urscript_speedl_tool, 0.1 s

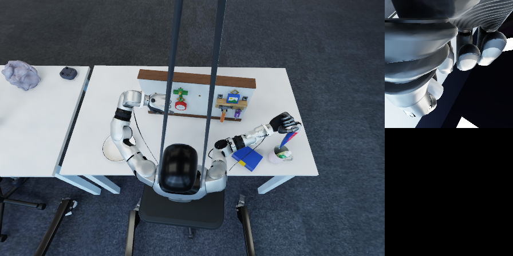R 468 726 411, 68 -33 -66, 70 1 72, 16, tips -41 78 127, -38 107 127, -32 75 77, -47 78 73, -57 81 60. L -100 724 477, 14 99 6, 99 -14 -8, 39, tips 12 72 133, 10 124 131, 14 81 76, 29 84 75, 42 84 66. Camera 1057, 2 88 48, 100 -2 0

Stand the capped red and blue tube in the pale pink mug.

speedl(in_tool([-0.006, -0.001, -0.006, -0.03, -0.01, -0.03]), a=5) # right
rq_move(255) # right
set_thumb([0.000, 0.000, 0.000]) # right
set_index([0.000, 0.000, 0.000]) # right
set_middle([0.000, 0.000, 0.000]) # right
set_ring([0.000, 0.000, 0.000]) # right
set_little([0.000, 0.000, 0.000]) # right
speedl(in_tool([0.000, 0.000, 0.000, 0.00, 0.00, 0.00]), a=5) # left
rq_move(128) # left
set_thumb([0.000, 0.000, 0.000]) # left
set_index([0.000, 0.000, 0.000]) # left
set_middle([0.000, 0.000, 0.000]) # left
set_ring([0.000, 0.000, 0.000]) # left
set_little([0.000, 0.000, 0.000]) # left
